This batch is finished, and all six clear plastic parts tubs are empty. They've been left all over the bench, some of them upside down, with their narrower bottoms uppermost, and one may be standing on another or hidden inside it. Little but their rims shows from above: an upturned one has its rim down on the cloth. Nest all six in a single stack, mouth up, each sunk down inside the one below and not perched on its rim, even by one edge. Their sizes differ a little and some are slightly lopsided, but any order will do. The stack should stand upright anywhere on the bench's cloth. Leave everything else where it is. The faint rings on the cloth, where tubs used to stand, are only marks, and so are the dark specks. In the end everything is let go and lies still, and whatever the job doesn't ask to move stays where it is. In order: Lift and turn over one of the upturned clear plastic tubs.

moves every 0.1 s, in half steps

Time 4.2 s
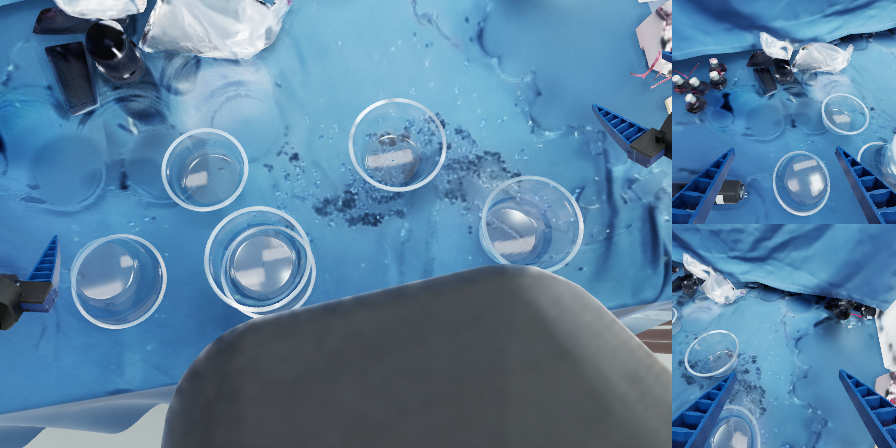C578 R582660323452558566580499560101e604638216 L408666280505561579600498496101e421642167

L504516499489506504500
L511530498476512508500
L516542499468520510500
L518548499463524514500
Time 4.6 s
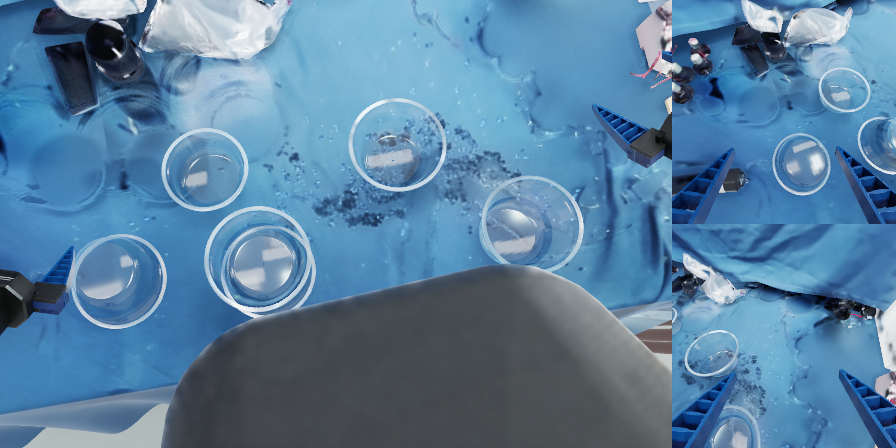C578 R582660323452558566580499560101e604638216 L410673279508575565599502486101e412640174

L518552499461524515500e403450566
L520550502461524515500e405442576
L517554497459524515500
L516552499461524515500
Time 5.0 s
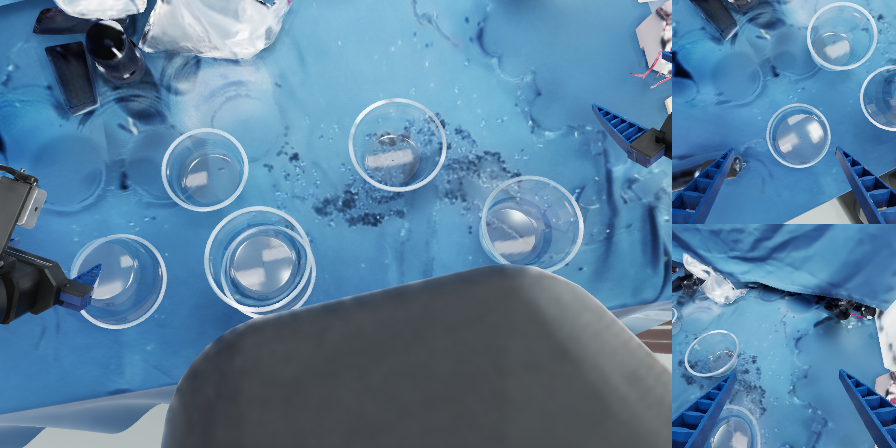C578 R582660323452558566580499560101e604638216 L414685278508592539595505468101e396631190

L518550501461524515500e460466607
L518550501461524515500e461450613
L513544498463522514500
L513540498467520512500
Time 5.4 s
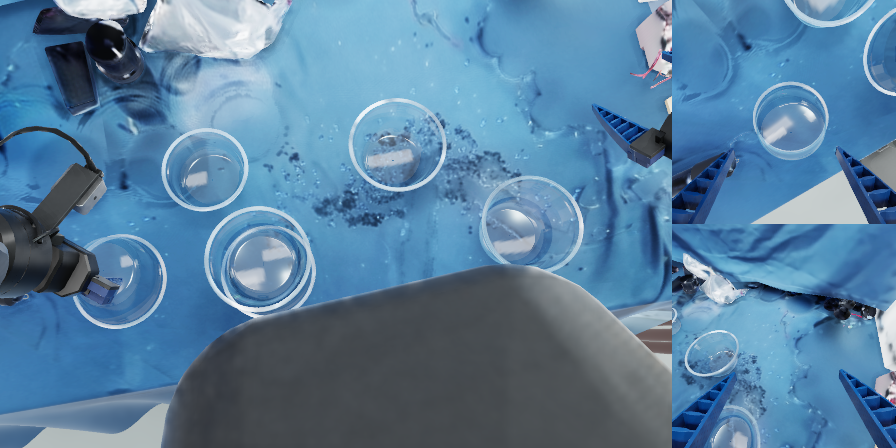C578 R582660323452558566580499560101e604638216 L418695277504599511588502453101e391625211

L510530502476516510500
L504522501482512507500
L500510500491506504500
Le497486514
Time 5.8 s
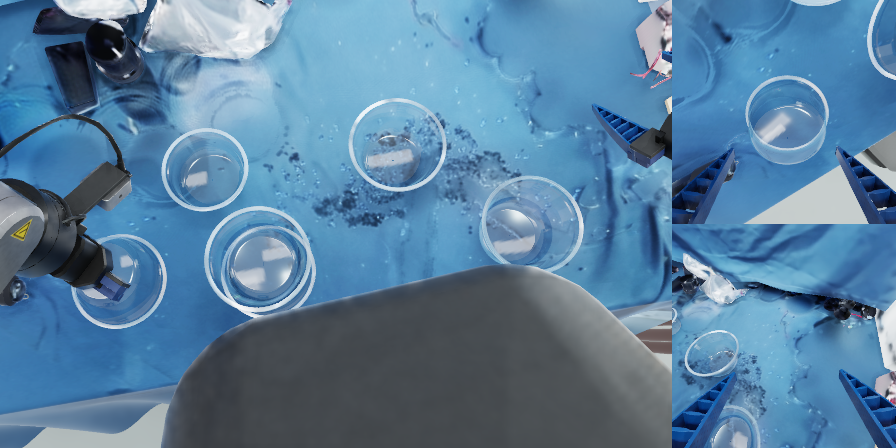C578 R582660323452558566580499560101e604638216 L419699277500600501584500447101e391622221

Le497490506
hold
hold
hold
L501524496
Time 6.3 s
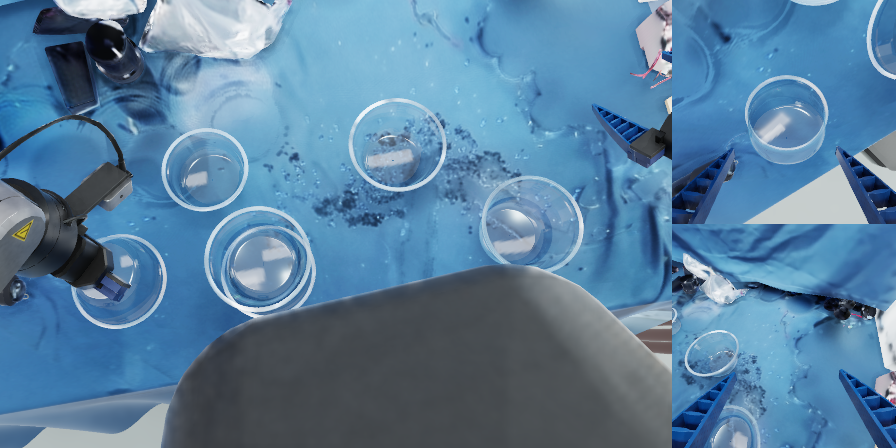C578 R582660323452558566580499560101e604638216 L419699277499600501585501447101e391621222

L501548492
L504552489
L503540494e498490510
Re511486494 L500528498e493478515
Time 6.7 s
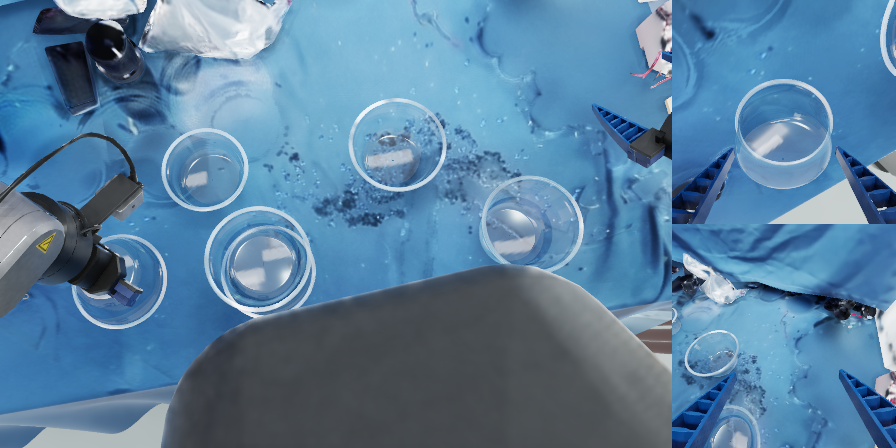C578 R582659323452557566580499560101e604637216 L419708276500600501585500447101e392622222

Re514486492 L494518499
R501504496 L498512498
L502510500
L502506500e494480513
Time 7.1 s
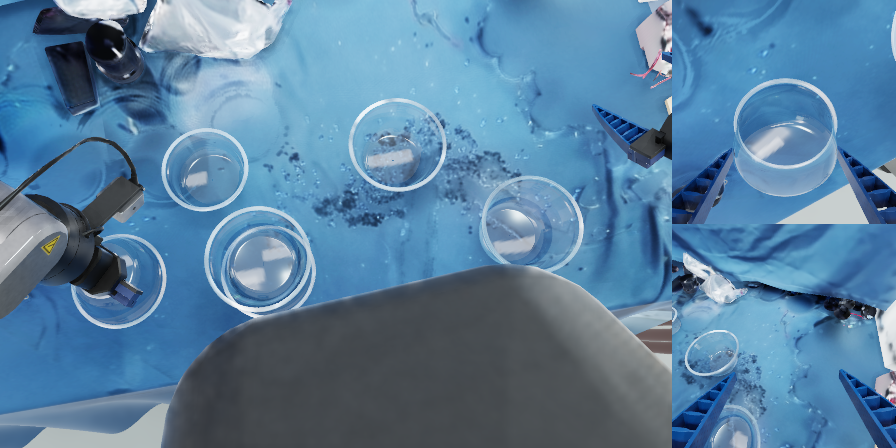C578 R582660323452558566580499560101e605636215 L419710276500600501585501447101e391621223

L500504498e493474515
L500502498498500500460
L500504498498500500460
L500504498500500500460
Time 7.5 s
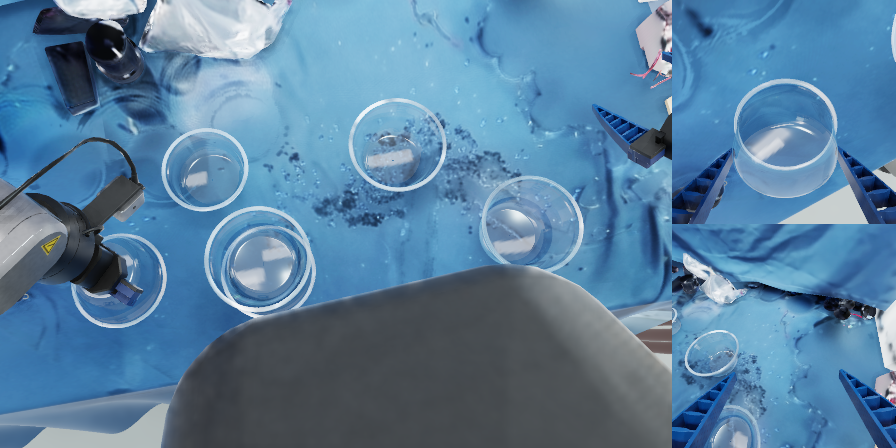C578 R582660323452558566580499560101e605636215 L419710276500600500585500447101e390617224

L501504496500500500460e497486508
R473494493498496512494 L501466496501500496460e484462501
R446488484493492525494 L501428496499500492490
R419484477489488537487e496506501 L504398509505494474490
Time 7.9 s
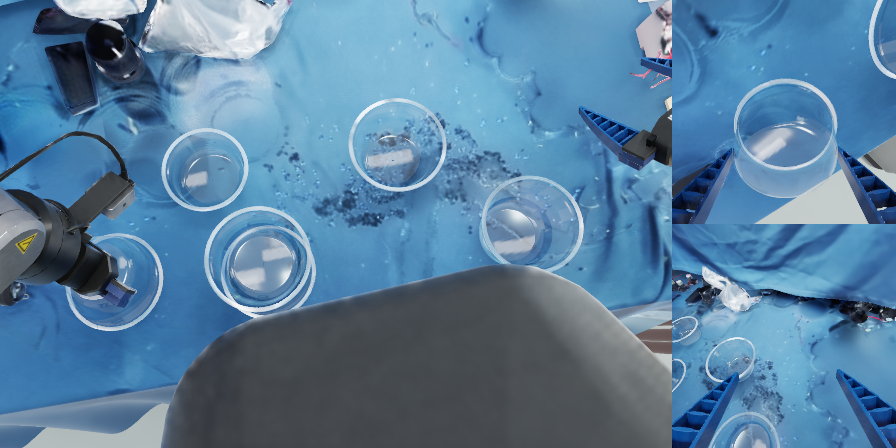C578 R574658321442553562577511563094e604637215 L420701275507600500585494448101e387611223

R407480475490486543490e491508503 L514388513508490457490
R403480472488486543486 L530396524509488453490
R405480473488486543490 L552408536507488452490
R401478472490484545485 L571422545507490450490
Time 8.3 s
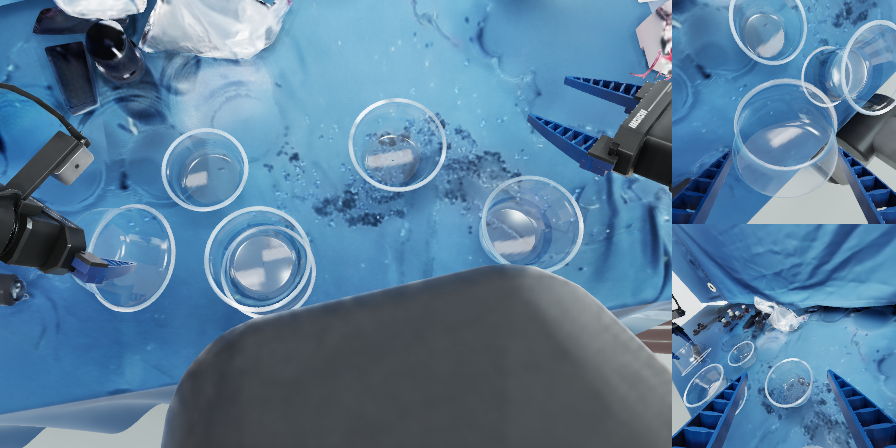C578 R554653315422536551562538568076e601640216 L429680281540591506582467453101e384603218

R401480472488486545490 L578434551507488450490
R401480472488486545486e467526500 L586440552507488448490
R401478472490486545490e464526499 L586440552507490448490
R401480472488486545486 L586440552507490448490
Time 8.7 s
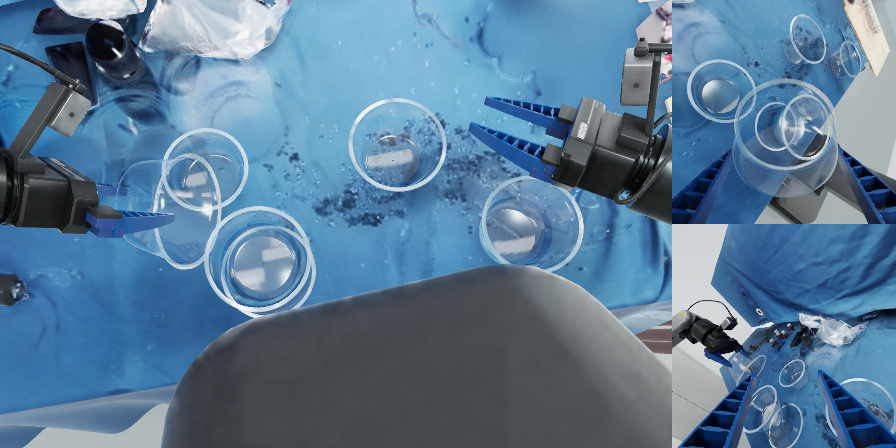C578 R533648309409512540539561569058e593646216 L447667291570570515568441456101e386610220

R399478472487486547490 L588440553507488448490
R401476472489484547486 L586440550507488448490
R400476470490484545490 L586440550507490448490
R409478475489486541488e455520504 L579444547507490452490
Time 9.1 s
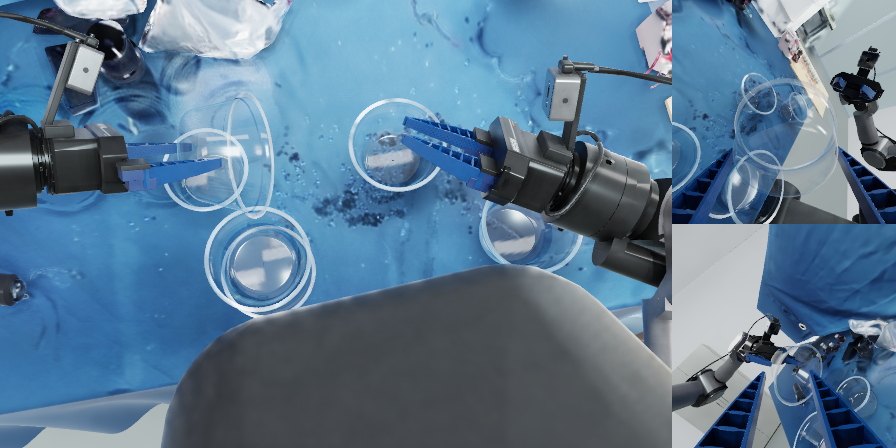C578 R514644303406485530509574566041e581652217 L465655302589539524546422457101e392621223

R421480477491488537492e465514504 L573450544506492456490
R440490483493492527492 L555462532504494466490
R452490487494494521500 L540470524502494476490
R475494493496496511500e495502505 L520484514500496488490
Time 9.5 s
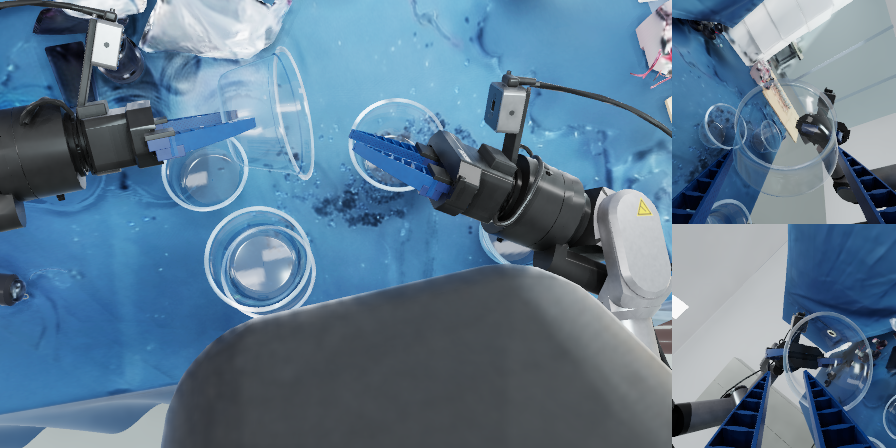C578 R502641299409469526492577563032e575654217 L475647308594519528530415457100e398629226

R492498499e509498506 L507496505e510512502
hold
hold
hold
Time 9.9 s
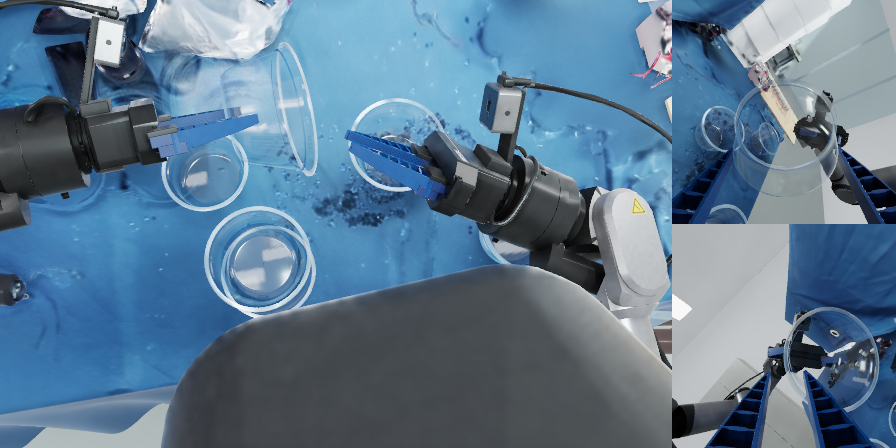C578 R502641299409469526491578562032e575654217 L476647308594518529530415457100e399630226

hold
R476492508502506502500
R450486515501512504500
R449480511499508506500
R462482509499504504500e507500507
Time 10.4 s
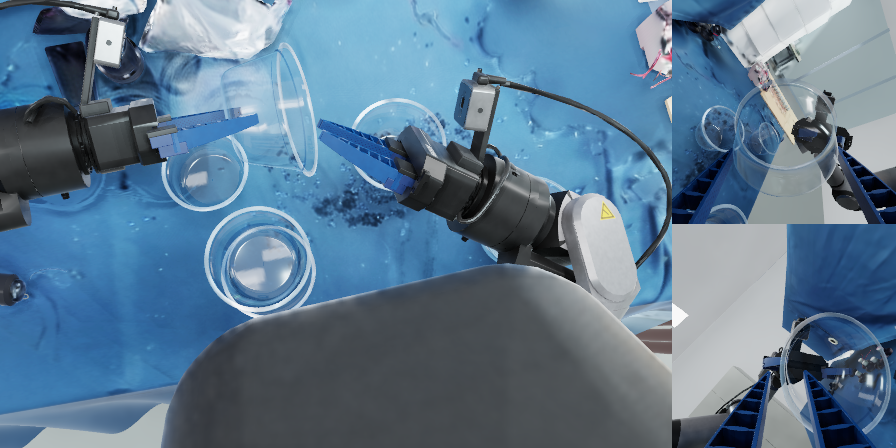C578 R494639302411467532493578563032e571655217 L476647308594518529529415457100e399630226

R474486508e524496514
R478492500
R487494502502500500478
R496496501502500500478
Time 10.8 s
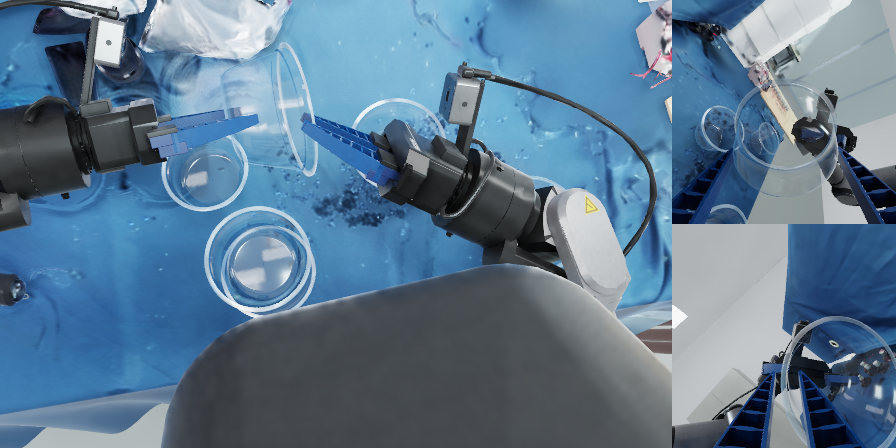C578 R491637303411466532493577563017e574655219 L476647308594518529529415457100e399630226

R498500500500500500478e523494508
R500500500500500500488e527494509
L498500500
R498498498
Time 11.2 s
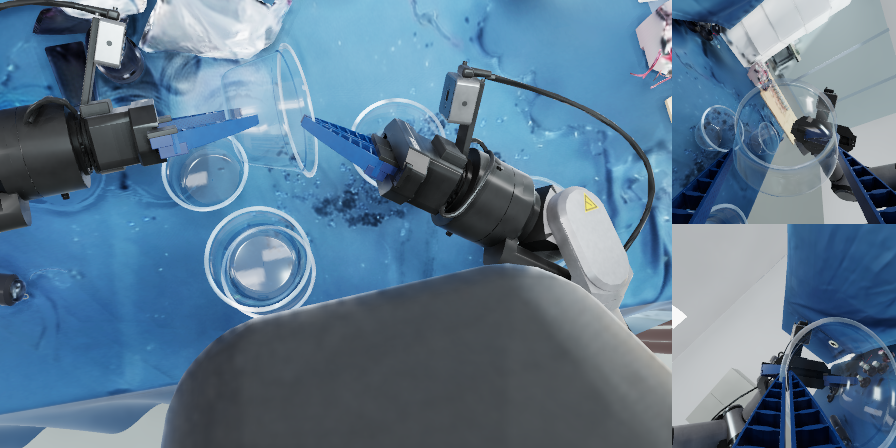C578 R491637303411466532493577563003e576654220 L476647308594518529529415457100e399630226

L498498500500500500514
hold
Re521494508 L471494493
Re521494510 L444490484
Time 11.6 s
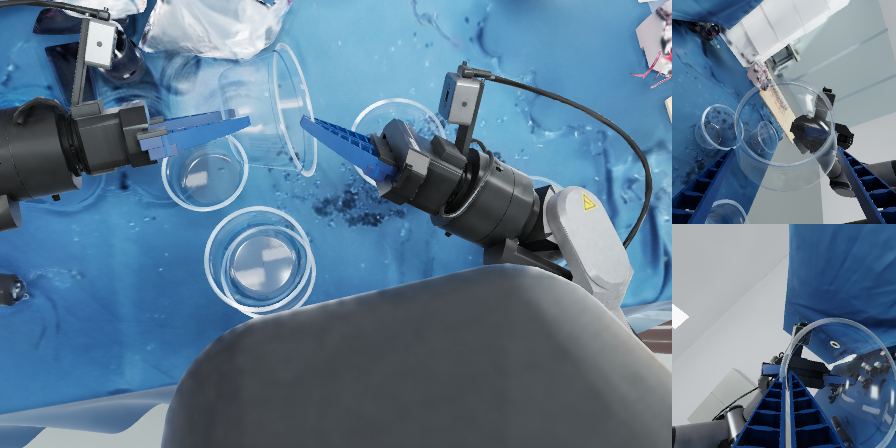C578 R491637303411466532493577563003e579654221 L472646307594518528529415457102e398629225

R513510504506496487497 L435504468514510513493
R525514509514492476497 L443516453529524521493
R533526510524490466497 L464528451532528526488
R533538508528488460497 L484534456534528526491
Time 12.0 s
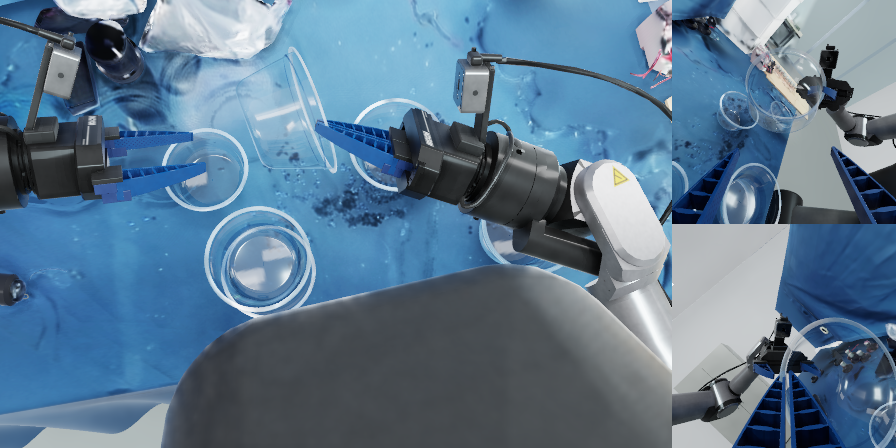C578 R495641303404480522502569572003e587650227 L462650298594528518533430437090e394626223

R533546510528488458497 L498538453534530526488
R531546510530486459497 L502540454534530526492
R531546508530486461497 L503542452533532528488e483476495
R531544508528488460497 L503542452531532528491e481470492
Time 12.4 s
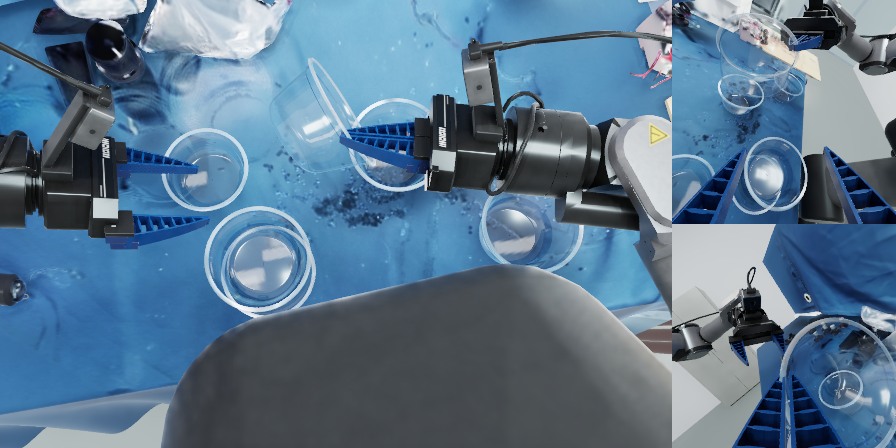C578 R501652304401506510512551585003e597644236 L462659289590543507528455415075e392623222

R529546507528488458497 L502542454533530528488
R528544505530486459497 L504542454534530526492
R528542503530484461497 L505544452532532526488
R526542503530484461497 L505542452532530526491
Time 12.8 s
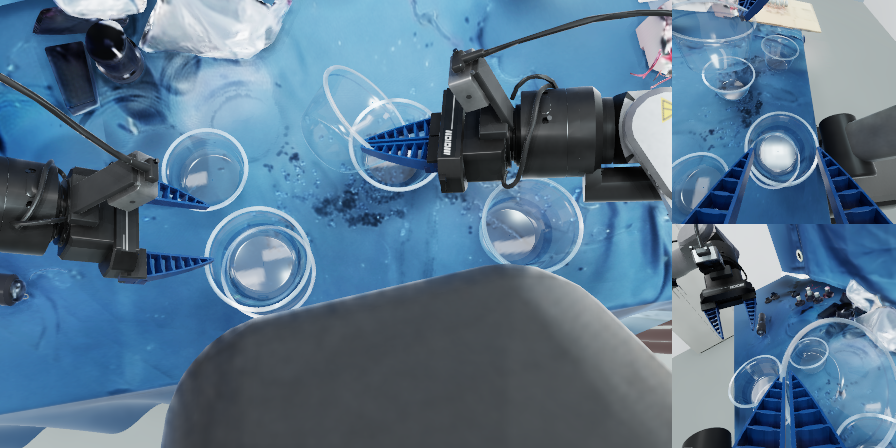C578 R507662305406535505515528595003e603636243 L463668280580560501514483402060e390620219

R526544503530484461497 L502542454534530526487e482474478
R526542501528484460497 L503544452533532528492e482474478
R526542501528486460497 L503544450533532528488
R526542501530484461497e513474521 L505542450534532526492
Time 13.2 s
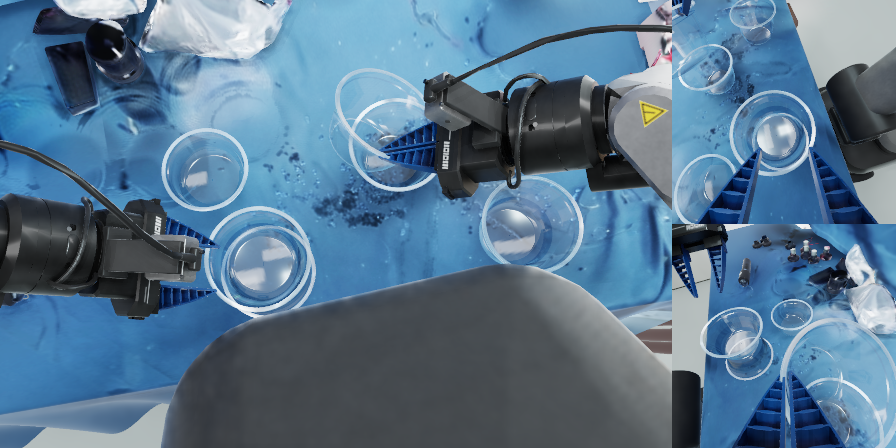C578 R513672306420560506510504599003e607629248 L463677271567575502493509401045e387616214

R526544501528484460497e509478520 L502538454530528524489
R524542500528484460497 L504534458527526521493
R521538498525484464497 L504528466519520518493
R519534495522484467497 L505520472514516513500
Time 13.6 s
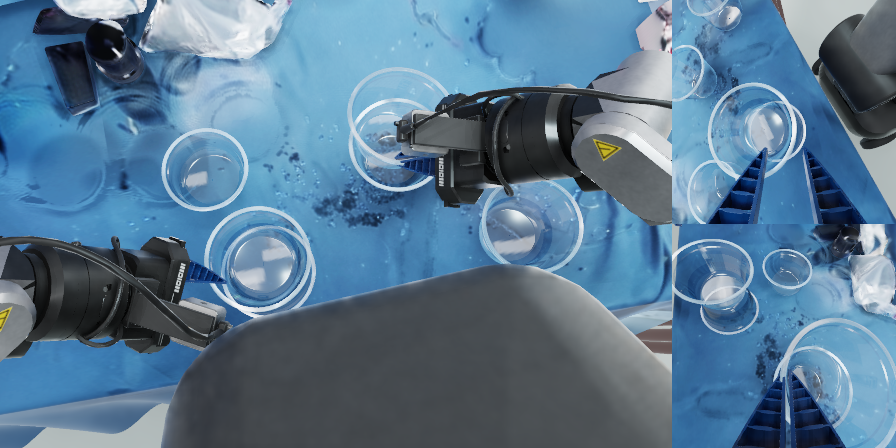C578 R519681307440579513499483599003e608626252 L463683265556583506474524406034e386615210

R515526495516488477497 L503510484507508505500
R509520494511490482497 L501504492
R505512493506494491497
R499502494
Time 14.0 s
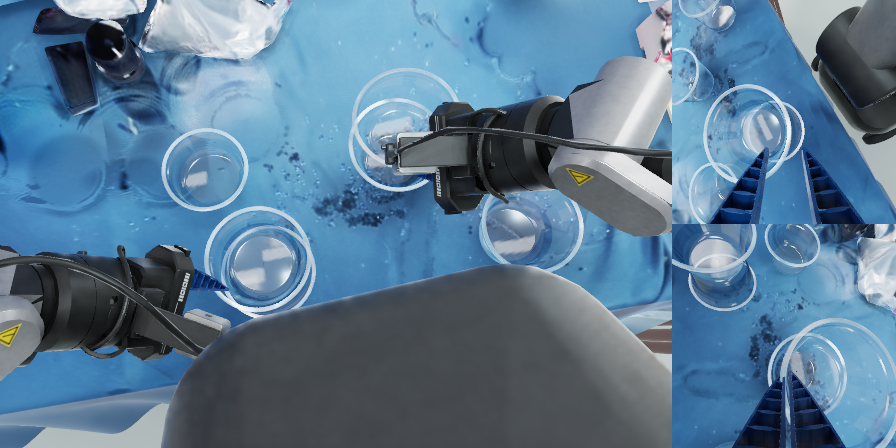C578 R521684307448584517493476597003e608626254 L464684263555583507472526407033e385615209

R501502494
R501502494
R501502496
R501502496
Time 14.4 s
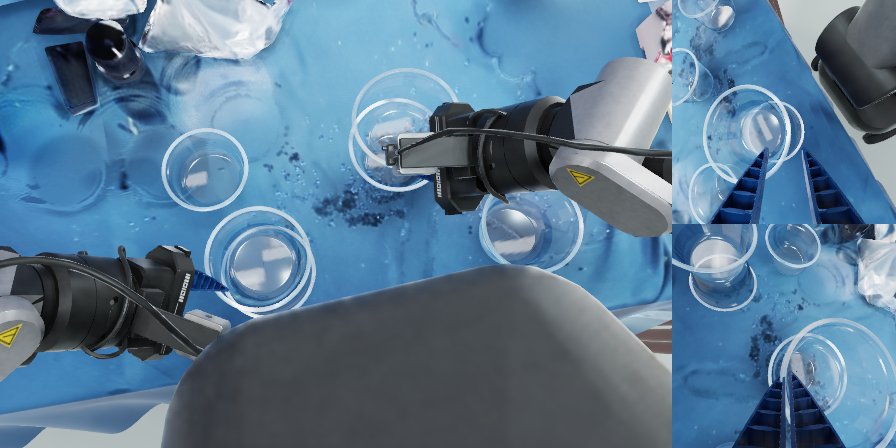C578 R521684307448584517493476597003e608625254 L464684263555583507472526407033e385615209

R501502496
hold
hold
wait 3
R500534500502500502497 L514524501
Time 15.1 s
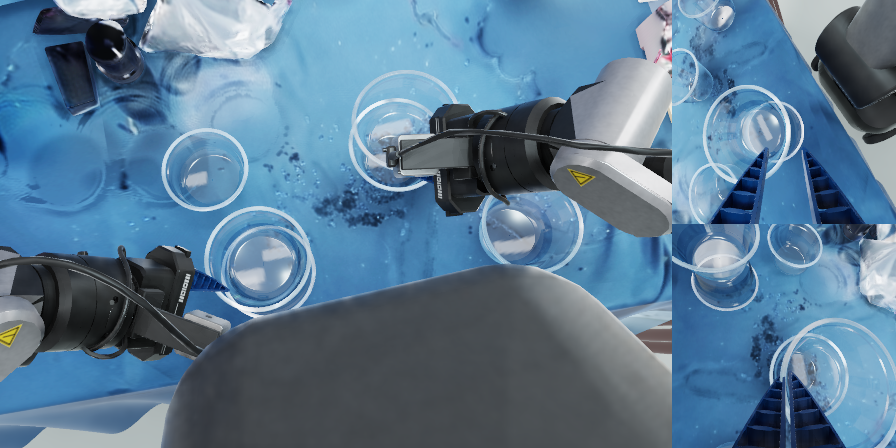C578 R521685307447583517492475597003e608626253 L464685263554584507472526408033e386616209

R500568500501500504497 L528546503
R501578492 L532544502
R499564496499500504497 L526534503
R496546497 L518524503
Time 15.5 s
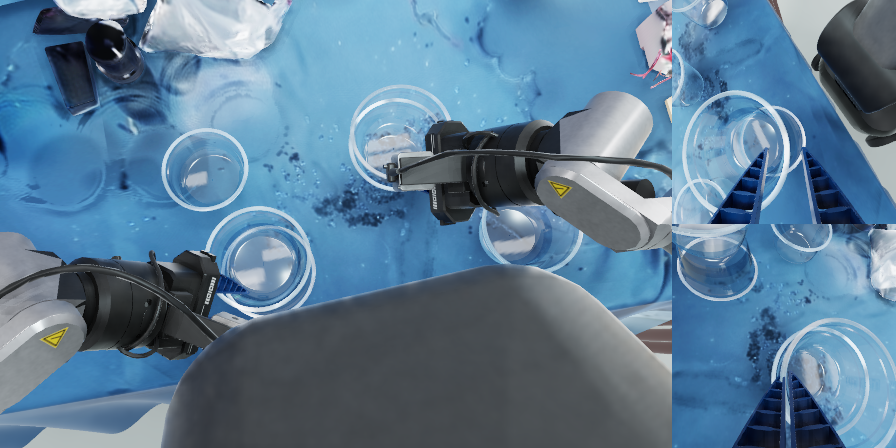C578 R521698307445582517492474596003e606631249 L469693263554584507471526408033e389622211

R499536496 L514518503
R498524500 L508510503500500500478
R498520500 L506504503500500500478
R498510500500500500514 L502500502500498500477
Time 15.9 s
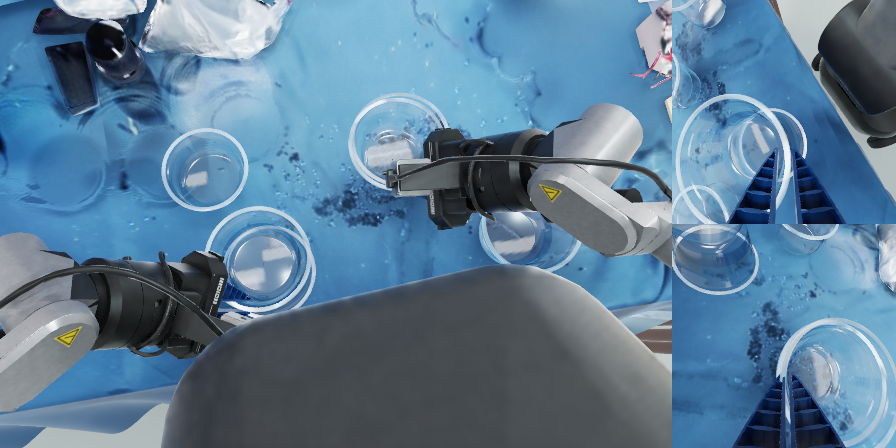C578 R521703307445582517492475596004e605633248 L470695264554584507471526408008e390624212

R498504498500500500513 L502500502500498500488
R498500498500500500518
R498500498500500500509
R509470494500502502505 L507470505
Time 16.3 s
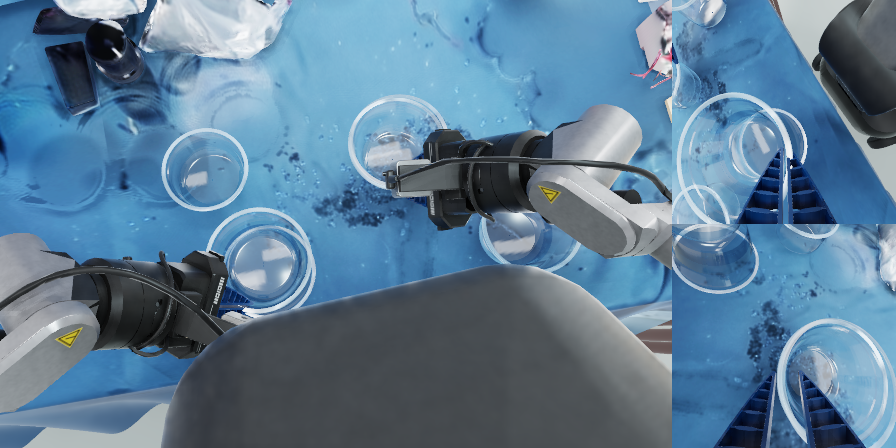C578 R521702306445582517493475597023e606632247 L471694264554584506472525407003e391624213

R520440489 L514442513
R556448470497518504500 L545440545502498500498
R583472444495534505500 L573454570502494500498
R600504421491538504500e552450369 L593464580504494499498
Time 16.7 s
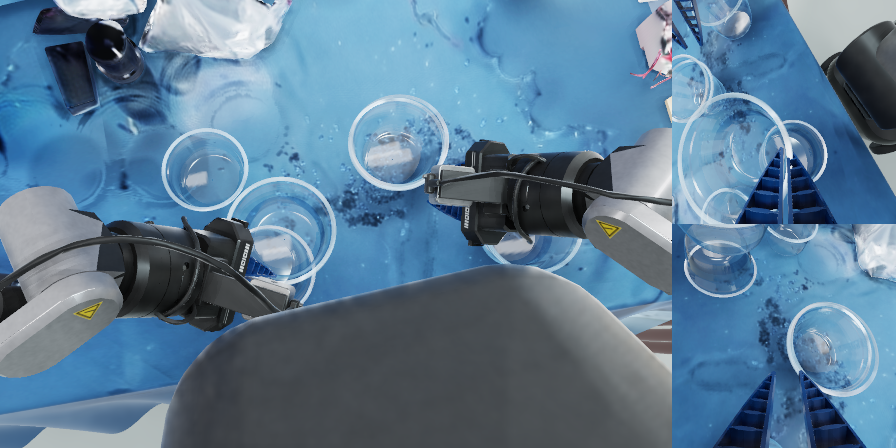C578 R533694299445580524509477597023e615623235 L481684273554584508476525406003e396626225

R599514416491538506500e535450362 L593474580504496499498
R601520417488542508506 L593484580502496498498
R601520417488542508506 L593488582500494500498
R589518425491538506505 L593496580500494500498
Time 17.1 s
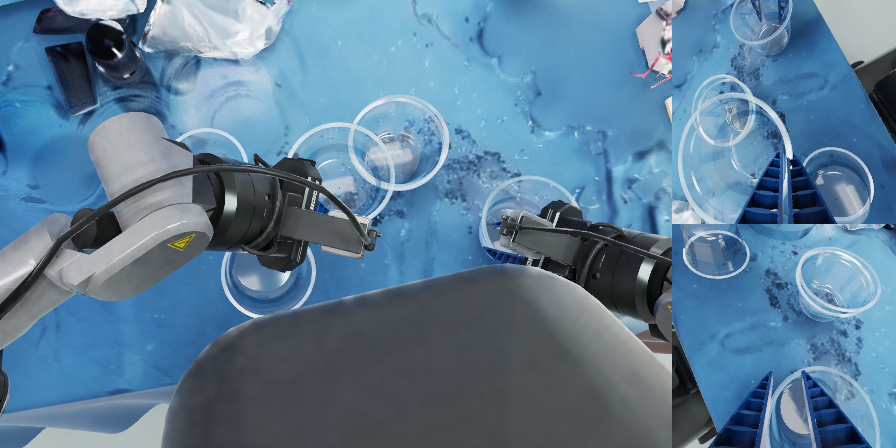C578 R552696284448578535537484591029e619611211 L500682290554584511480525405003e412630243

R579516433491534504500 L593500580502494500498
R558512448493526505500 L583504570502494500498e578482565
R548510460493518503500 L574504562500494500498e570478553
R526506478496510501500 L554504548
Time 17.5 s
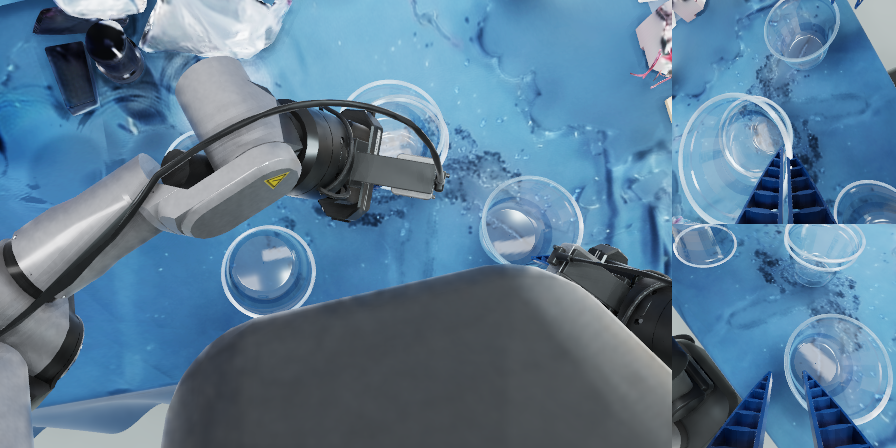C578 R562698275451578540552489585030e618602200 L516683304553584514484525405003e428628255

R511504494e496498489 L544500536500496500498
L523500520
R501498504 L509498506
R502498502
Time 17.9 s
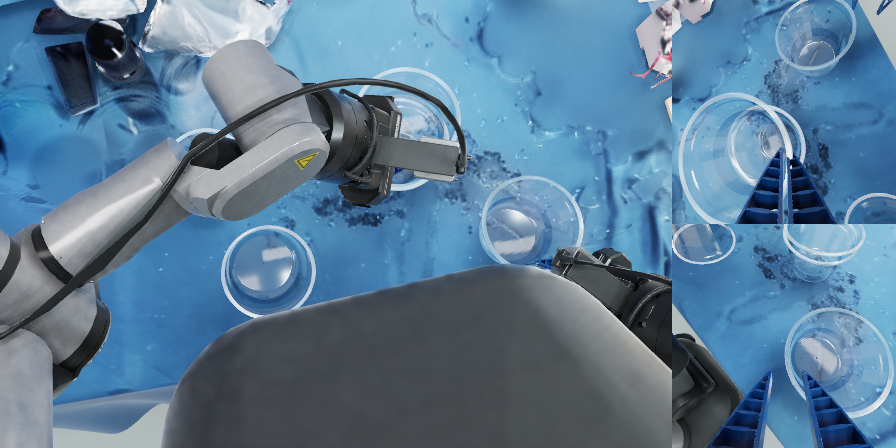C578 R563699274452578540553490584030e618603199 L520683307552584514486525404003e433628258

hold
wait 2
R488520512 L498530500
R475542524 L494562499500500498498
R469538527 L493572495
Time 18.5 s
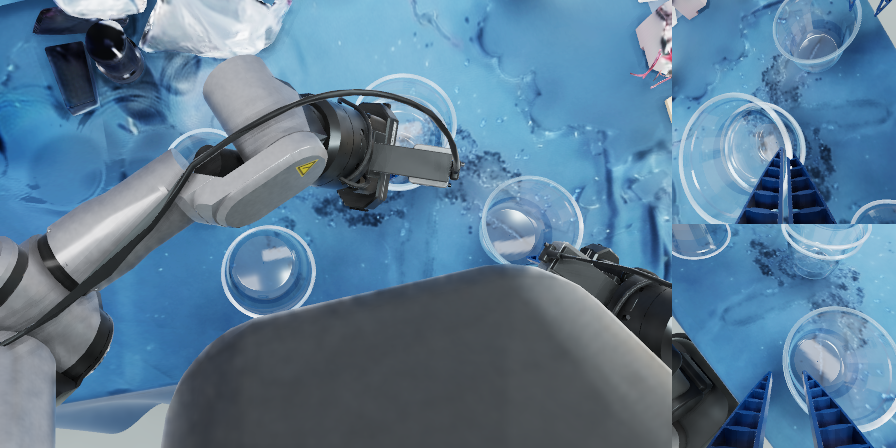C578 R561704277452579540553490584030e616609200 L519690307553583515486526405003e433630256

R473528524 L497560495
R481522517 L501542496
R485518514 L498534498
R491508506500500500480 L500524500
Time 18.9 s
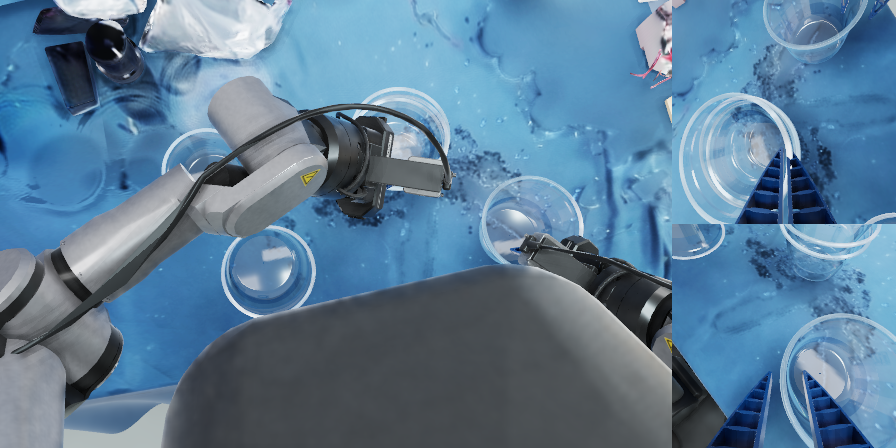C578 R557708280452578540553489584026e614616202 L519698307553583515486526404003e434633254

R495502503500500500480 L500518498
R496500501502500500478 L500510498500502498514e495494503
R496500501502500500488 L500506498500502498514e493490507
L494502501500500502518
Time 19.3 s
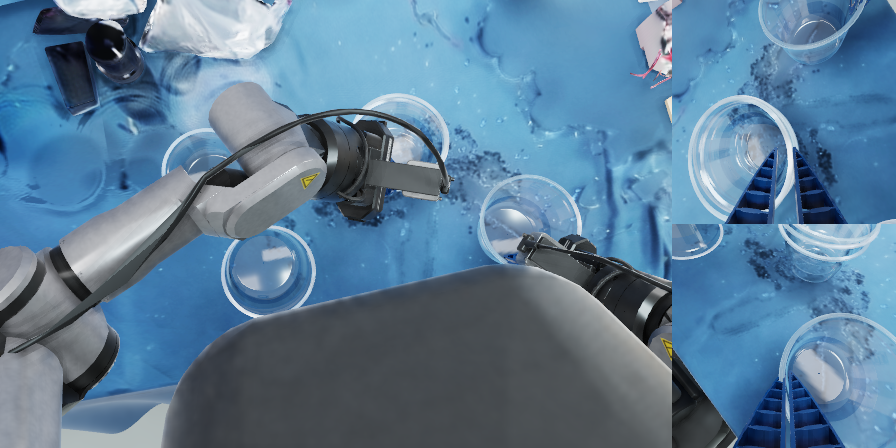C578 R557708280452578541553489584003e614616201 L519700307554583515486526405016e434632254

L496500501500500502510
R498462498500496500500 L486470497500500502507
R498424498500494500498 L475442491
R492392511503478494498 L444452474497502516519
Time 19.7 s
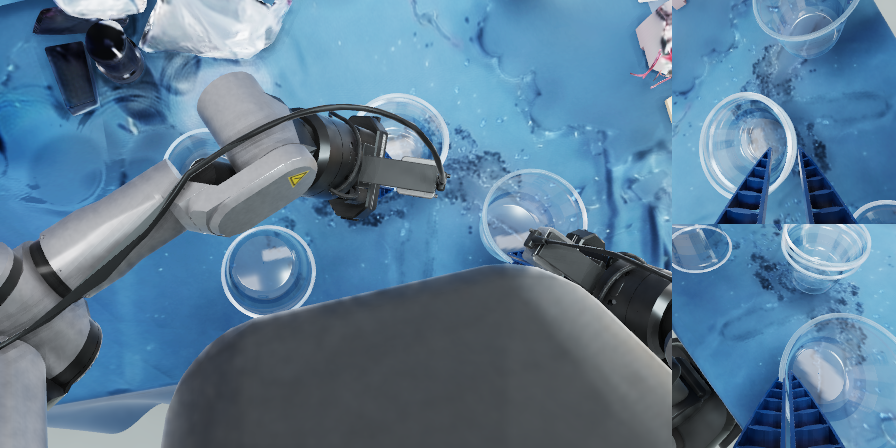C578 R556698280451578538549489586003e617611203 L515694305551585513485524404029e430630255

R481378515504464491498 L411478451494504531518
R450392542508460489498e533460585 L401504441493506537528
R424418559508460489498e521500620 L401516439493506537520
R402440582510458492498 L400524437493506537529
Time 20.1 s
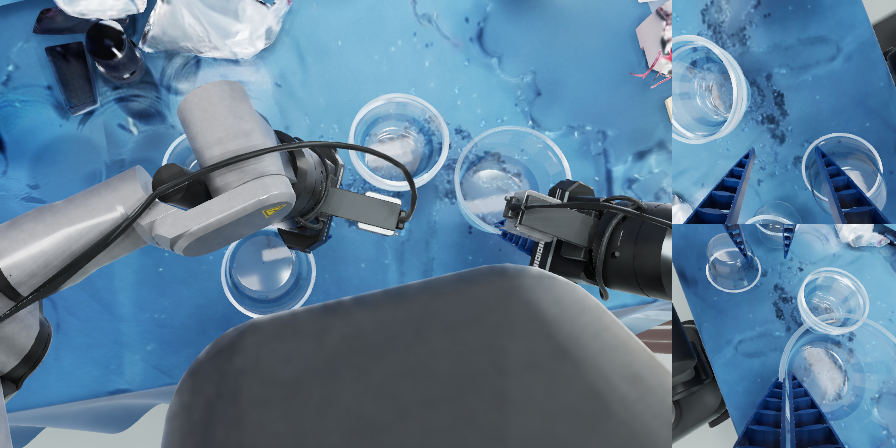C578 R545680287447581525524486596003e622604222 L495695293528596507477514404065e422624255

R393458586510456492498 L401524439493506537520e468460506
R398480583510460492498 L412520445492504533524e475456512
R400490581509462494498 L419516453494506531516
R415494566509470497498 L440514463496504524516
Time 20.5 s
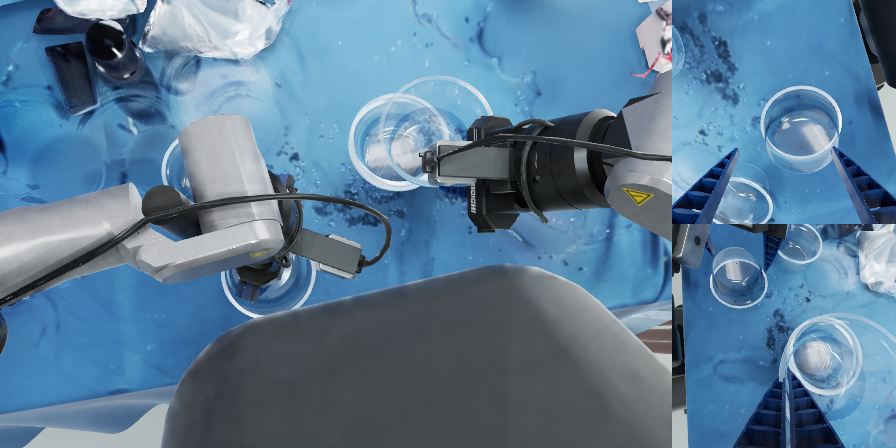C578 R529678300447584515499482598003e617611249 L479698283507600502472504404093e417619256

R434494551506478499498 L454510471495502517509
R467498525502490498498 L474504487498500510500e496472511
R486494512 L492500497e498474512
R497498504 L498498502
